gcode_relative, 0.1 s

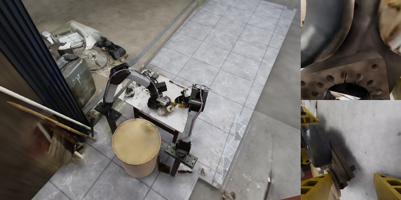R 330 -112 34, -34 65 -68, 40 -55 -73, 55. L 263 42 19, 12 -11 -99, -98 -17 -10, 93. Camera -443 -361 1172, 50 32 -81, 54 -84 0

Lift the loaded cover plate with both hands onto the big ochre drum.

T1 G91 G1 X-1.8 Y4.4 Z-0.2 A0.0 B0.0 C0.0 S55.2
T2 G91 G1 X0.0 Y0.0 Z0.0 A0.1 B-0.1 C-0.1 S70.5
